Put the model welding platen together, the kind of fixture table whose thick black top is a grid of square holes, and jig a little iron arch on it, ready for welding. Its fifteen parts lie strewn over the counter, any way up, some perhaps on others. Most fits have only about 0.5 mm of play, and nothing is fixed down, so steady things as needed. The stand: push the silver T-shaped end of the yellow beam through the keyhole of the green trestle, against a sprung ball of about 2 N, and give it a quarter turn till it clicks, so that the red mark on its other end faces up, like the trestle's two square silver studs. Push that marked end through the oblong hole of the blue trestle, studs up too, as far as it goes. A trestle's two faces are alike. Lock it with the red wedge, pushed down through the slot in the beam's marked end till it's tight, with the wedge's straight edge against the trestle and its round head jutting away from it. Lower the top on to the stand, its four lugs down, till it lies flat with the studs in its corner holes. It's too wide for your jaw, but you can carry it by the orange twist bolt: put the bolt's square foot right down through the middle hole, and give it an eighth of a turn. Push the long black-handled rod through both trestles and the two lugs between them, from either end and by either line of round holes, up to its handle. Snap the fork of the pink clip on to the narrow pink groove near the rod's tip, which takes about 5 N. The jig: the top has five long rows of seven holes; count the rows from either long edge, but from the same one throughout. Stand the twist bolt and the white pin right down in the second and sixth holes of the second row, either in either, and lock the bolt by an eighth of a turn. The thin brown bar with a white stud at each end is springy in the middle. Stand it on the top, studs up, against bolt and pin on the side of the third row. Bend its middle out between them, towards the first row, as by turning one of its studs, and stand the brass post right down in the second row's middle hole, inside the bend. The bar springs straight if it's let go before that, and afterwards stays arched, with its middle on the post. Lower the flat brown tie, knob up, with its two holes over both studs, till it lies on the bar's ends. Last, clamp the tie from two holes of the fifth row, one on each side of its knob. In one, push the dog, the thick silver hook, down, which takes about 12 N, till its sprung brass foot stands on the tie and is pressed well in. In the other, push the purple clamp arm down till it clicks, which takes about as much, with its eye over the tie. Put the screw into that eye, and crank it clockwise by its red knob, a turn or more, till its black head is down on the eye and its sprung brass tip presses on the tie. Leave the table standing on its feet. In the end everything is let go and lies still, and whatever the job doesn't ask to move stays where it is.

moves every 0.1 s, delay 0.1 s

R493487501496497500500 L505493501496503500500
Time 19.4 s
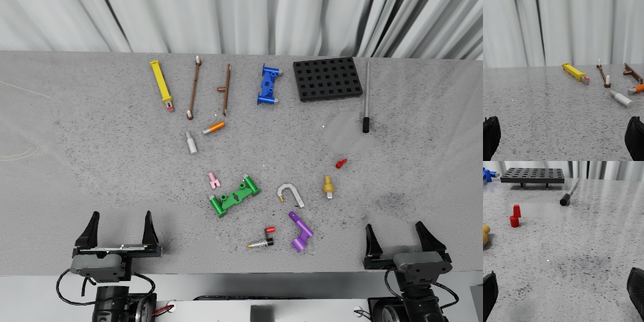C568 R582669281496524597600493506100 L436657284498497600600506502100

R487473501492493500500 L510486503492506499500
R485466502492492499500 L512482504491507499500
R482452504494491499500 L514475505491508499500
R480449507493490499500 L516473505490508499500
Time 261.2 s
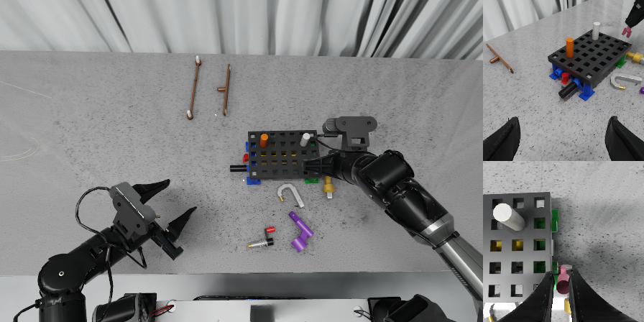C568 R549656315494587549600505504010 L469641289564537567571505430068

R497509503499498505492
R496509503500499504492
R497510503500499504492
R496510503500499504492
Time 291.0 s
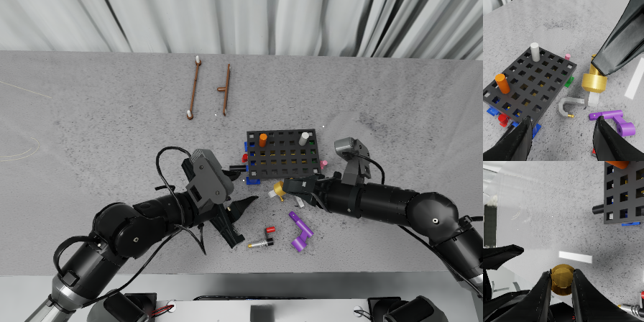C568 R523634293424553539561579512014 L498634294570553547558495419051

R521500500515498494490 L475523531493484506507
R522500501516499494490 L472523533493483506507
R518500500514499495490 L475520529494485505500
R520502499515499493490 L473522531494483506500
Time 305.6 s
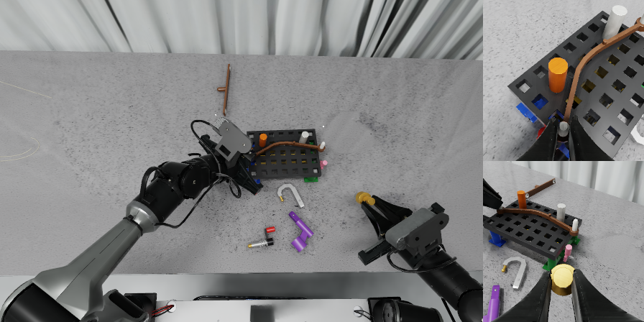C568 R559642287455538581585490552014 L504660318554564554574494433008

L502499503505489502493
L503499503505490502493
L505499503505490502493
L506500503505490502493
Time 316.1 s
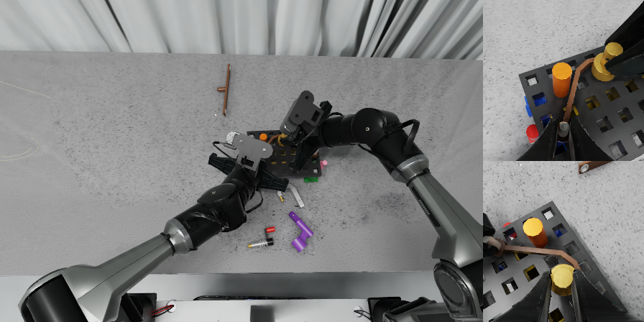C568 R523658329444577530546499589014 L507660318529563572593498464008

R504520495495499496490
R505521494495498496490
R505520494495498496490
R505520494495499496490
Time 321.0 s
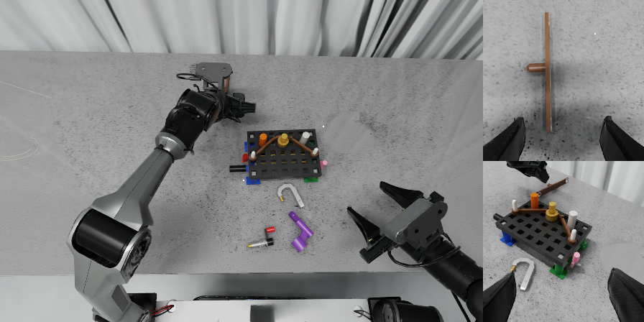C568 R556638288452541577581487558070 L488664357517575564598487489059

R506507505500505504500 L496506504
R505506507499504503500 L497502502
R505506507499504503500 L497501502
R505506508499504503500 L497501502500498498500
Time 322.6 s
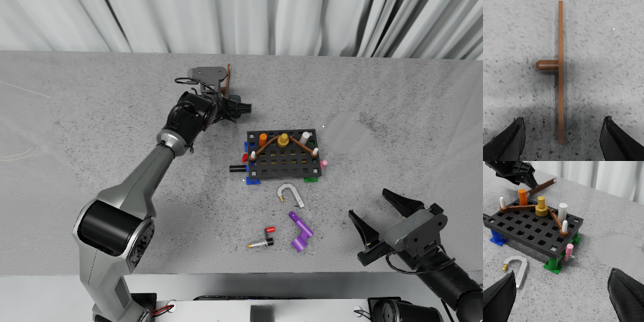C568 R559642287455538581585490552070 L486669360517576563599485492059

R501498501 L500497499
R500498500
hold
hold
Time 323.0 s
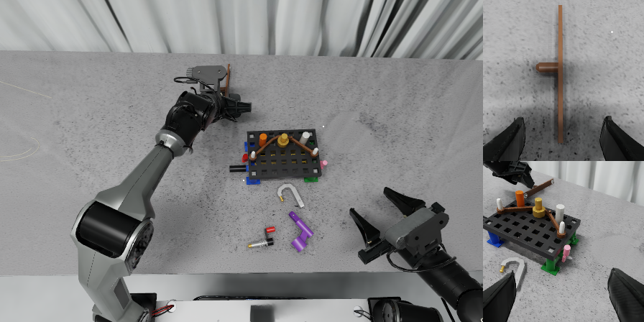C568 R559642288456538582585489551070 L486669360517575563599485492059

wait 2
L500505504500499500482
L501509508500499500482
L502513512500499500471
L503516514500500500479
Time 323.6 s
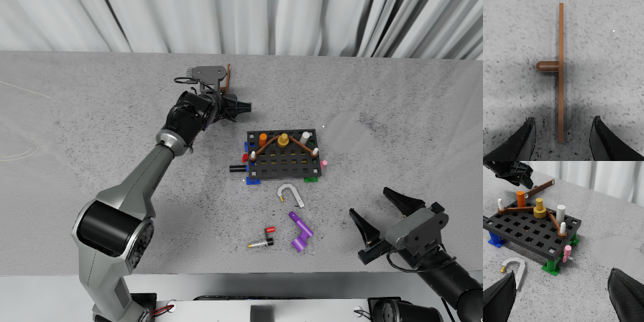C568 R559642288456538581585489551070 L486670360516576563599485493033

L502512512501500500489
L502509513502500500492
L503507513502500500493
L503507513
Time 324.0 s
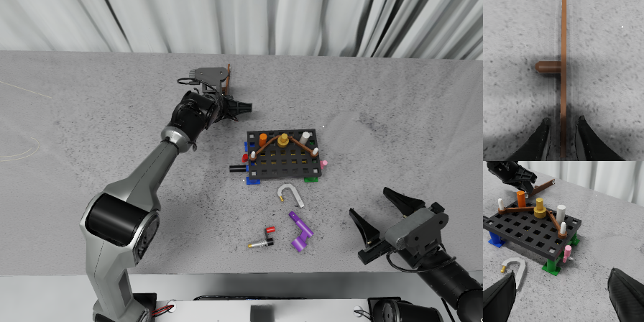C568 R559642288456538581585489551070 L487675363516577562599485493016

L502505510
L502504510
L502503510
L502504511
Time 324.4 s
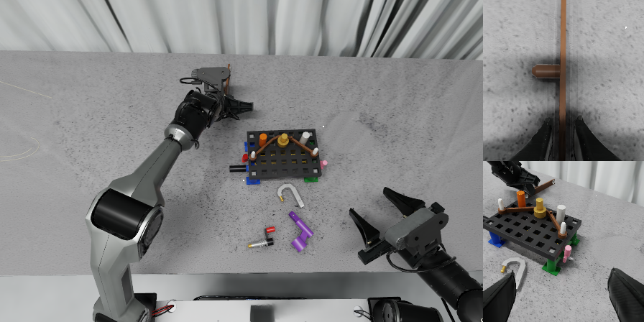C568 R559642288456538581585489551070 L487677364516577562599485493016

L501503509
L501502508
L501501508
L502500508
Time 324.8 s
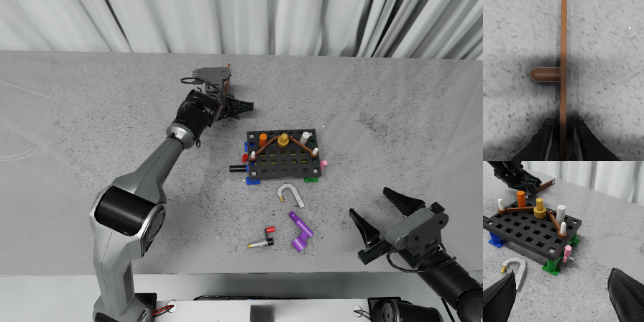C568 R559642288456538581585489551070 L487678365516577562599485493016

L501499507
L501498506
L501498505
L501498505
L501498505
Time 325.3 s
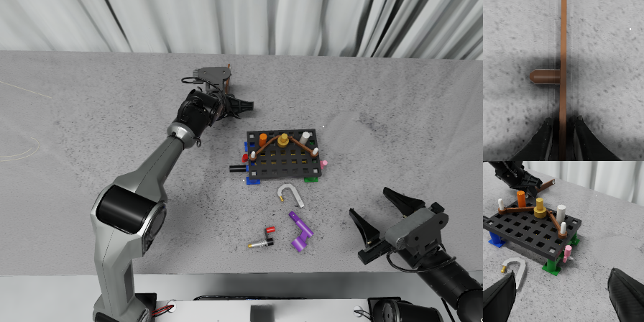C568 R559642288456538581585490551070 L488679366516577562599485493016

L501498504
L500499503
hold
hold
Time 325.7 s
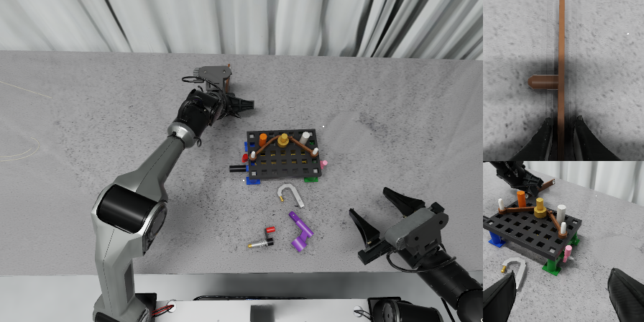C568 R559642288456538581585490551070 L488678367516576563599485493016

hold
hold
R492487500495497503487 L500499500500500500485
R484475499491494506487 L500500500500500500485
R485477499491495506493
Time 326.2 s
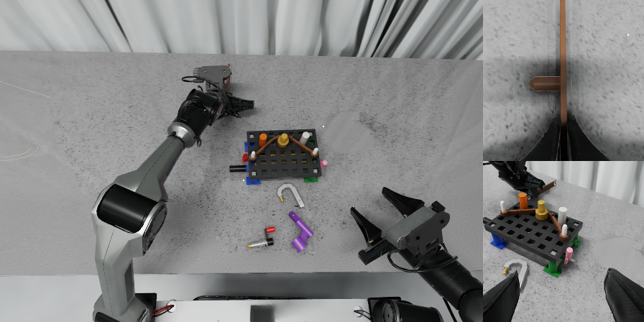C568 R557637287452538579584493554058 L488678367516576563599485493005

R483480499487495507490 L500490500
R480481500483494508491 L499480499
R476484501479494508495 L498472496501503502497
R473490501477494508500 L496469492502505504497
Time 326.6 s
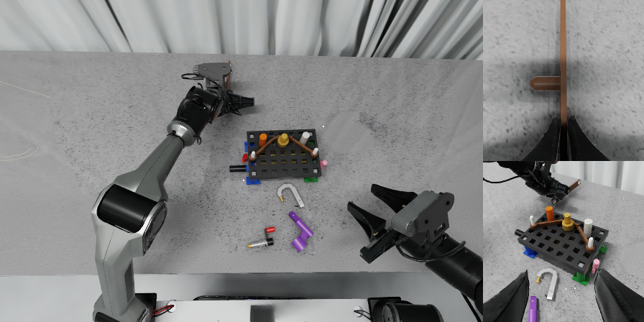C568 R550629287442545568579511560049 L488675368516575564599485493005

R472496502477496506500 L494467488504509508497
R470499502477496505500 L493467485506512511497
R469500501477498503500 L492471482507515514497
R467501499477498502500 L490476480507516517497
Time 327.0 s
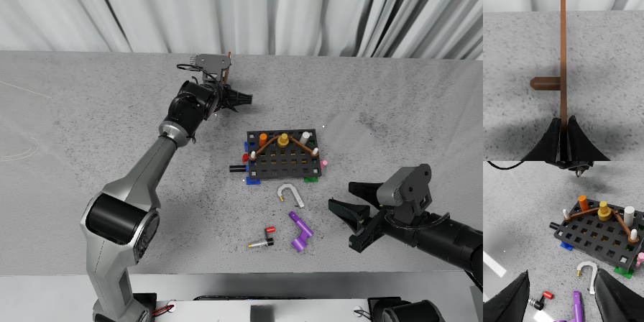C568 R539628287434557549573533559048 L486663365517572567598495481005

R467502498478499500500 L490479480508516518497
R467503497480500499500 L491479480508517518497
R476502497486501498500 L493479480509517517497
R484500497492501498500 L495479479509517517497
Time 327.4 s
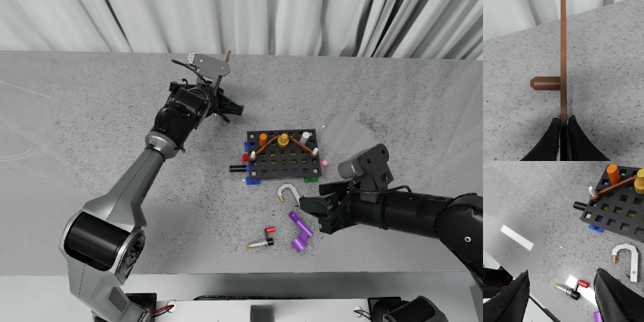C568 R527630286433568531572548549048 L481656359516569571593515465005

R494499499 L495481479509517518497
R500497500 L495483479508517518497
R503497501503501499500 L495485479508517518497
R504496501504500499500 L495486479508517518497
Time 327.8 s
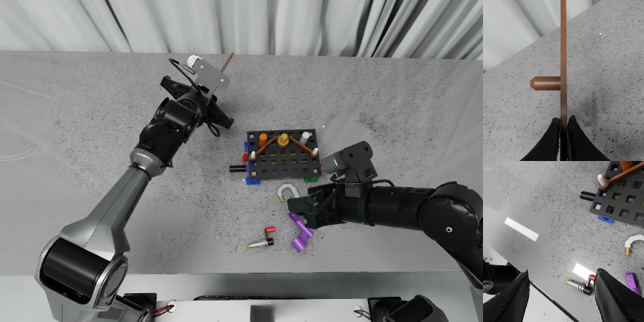C568 R524631286434570527573550546048 L478649352517565574581535452005

R504496501504500500500 L496488479508516518497
R504496502504500500500 L496490479508516519497
R504496502504500500500 L496491479508516519497
R503497501503501500500 L496493480508516519497
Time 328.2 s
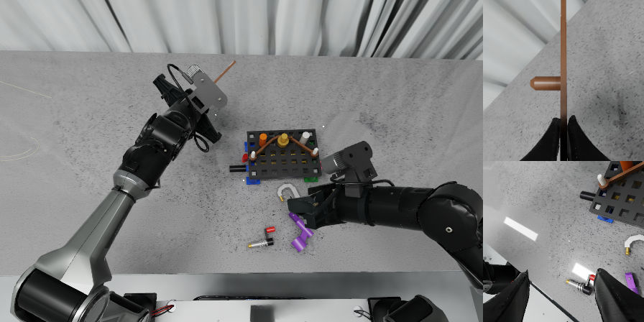C568 R524631286434570528573550547048 L475643345518560578563554444005

R502497501 L496494480507516519497
R501498501 L496496480507515519497
L497498480507515519497
L498499480507515520497
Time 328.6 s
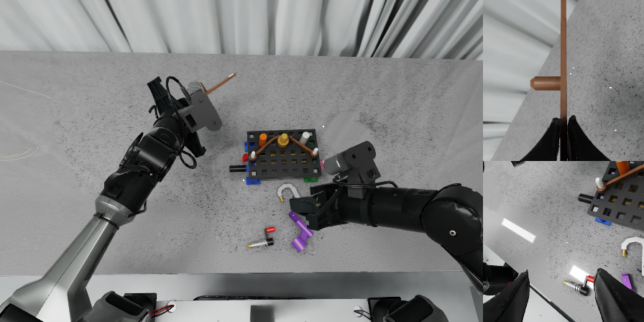C568 R525630286435570530573548548048 L471638337519556581542570442005

L507501479506516518497
L516503478506518517497
L529506478504519513497
L538508478503519511497
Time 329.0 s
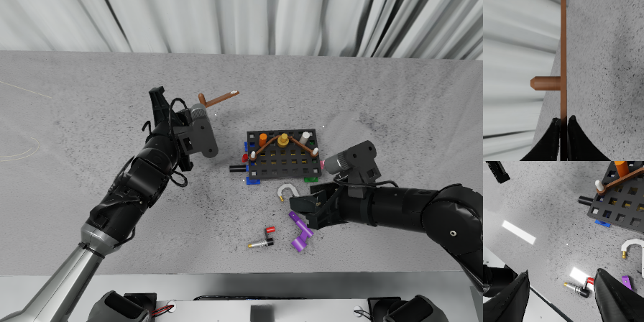C568 R525630286434569530573549548048 L473635329524552582519580443005

L535510483501516507497
L535510482501515507497
L537511480501516507497
L536512481501515506497
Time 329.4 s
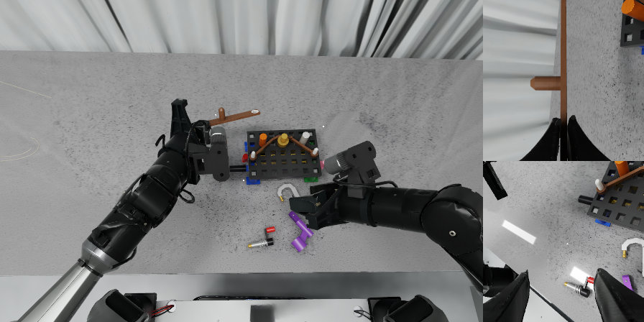C568 R525630286434569530573549548048 L483634322535551579503583445005

L535512478501516506497
L536511475502517507497
L533511477501515506497
L533512476502516506497
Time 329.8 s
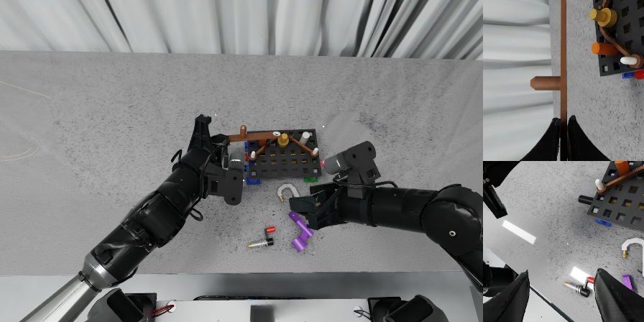C568 R525630286434569530573549548048 L493633313546550574490585449005

L533512473502517506497
L530513476502515506497
L530512473502516506497
L529512472502515506496
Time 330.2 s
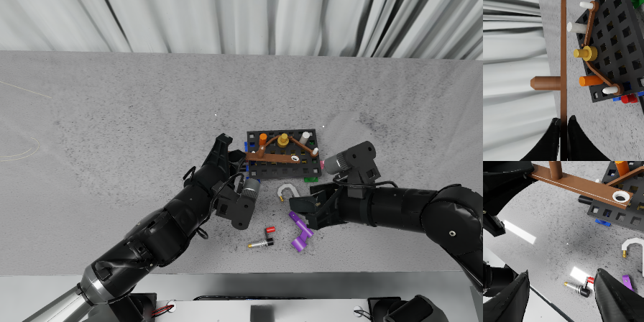C568 R525630286434569530573549548048 L500633304555548568479587455005

L528513473502515507496
L525513477502513506496
L520514481501511505496
L517514484501509505496
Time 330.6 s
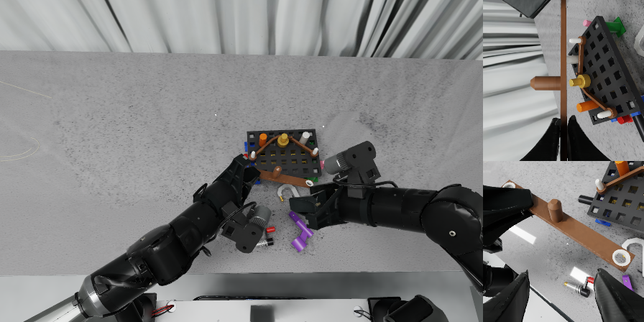C568 R525630286434569530573549548048 L506633296563547562470588463005

L516514487500508504496
L515514489500506504496
L513514491500506504496
L511514494499504503496
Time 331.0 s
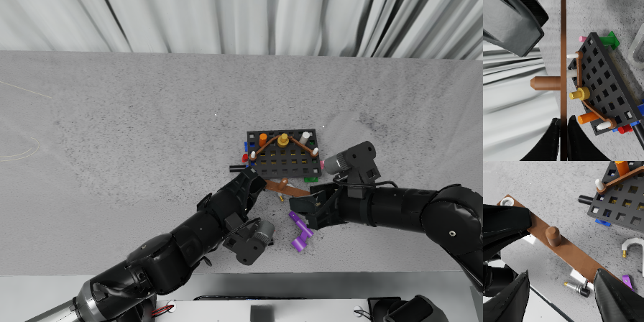C568 R525630286434569530573549548048 L508632292566547559466588468005

L511514494498504503496
L512515493498504504496
L512515492499505504496
L511515494498504503496
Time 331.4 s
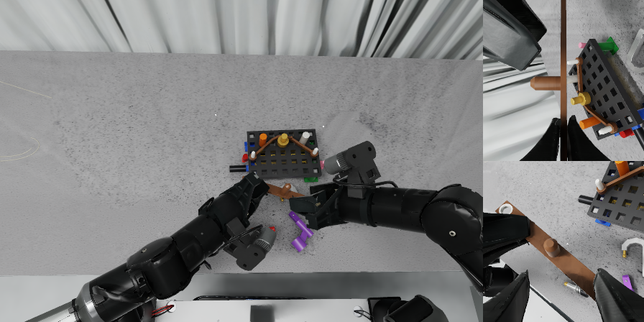C568 R525630286434569530573549548048 L509632290568546557465589470005

L509515497498503503496
L508515498498502503496
L508515499497501503496
L508515499497501503496
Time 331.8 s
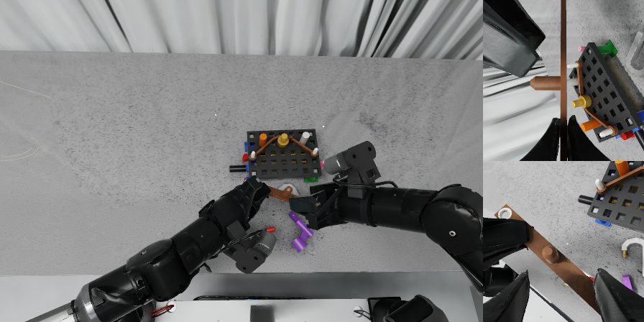C568 R525630286434569530573549548048 L510632289568546557464589471005

L508515500497501503496
L507514500497501503496
L505511500498501502496
L504507500
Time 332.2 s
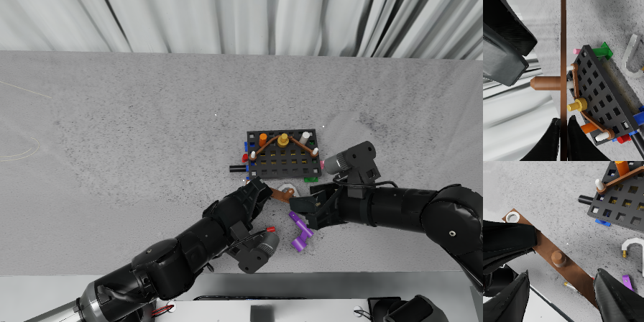C568 R525630286434569530573549548048 L511635289568549555462587470005

L502503500
hold
hold
hold
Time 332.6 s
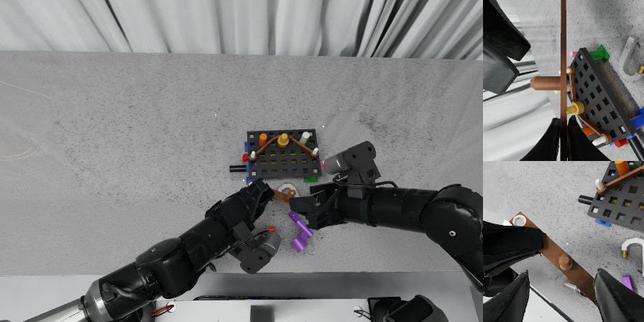C568 R525630286434569530573549548048 L512636289568549555461587470005

R496505502501500499485
R493509504502500499485
R492510506503501499493
R492510507
